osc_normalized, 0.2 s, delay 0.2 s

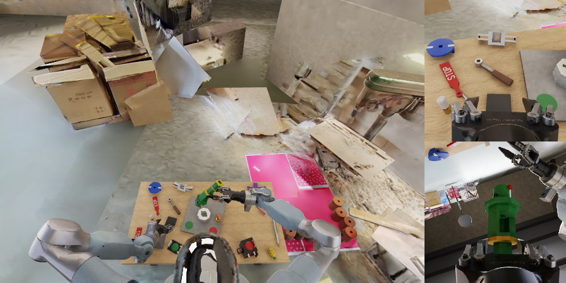R 500 -12 664, 8 99 10, -95 5 31, 50. L 434 229 451, 68 -18 -71, -26 -97 0, 76. Camera -59 1 1676, 68 -3 -74, -1 -100 2

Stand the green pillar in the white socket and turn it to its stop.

[0.006, 0.033, -0.161, -0.192, -0.085, 0.052, 0.38, 0.000, 0.000, 0.000, 0.000, 0.000, 0.000, -0.47]
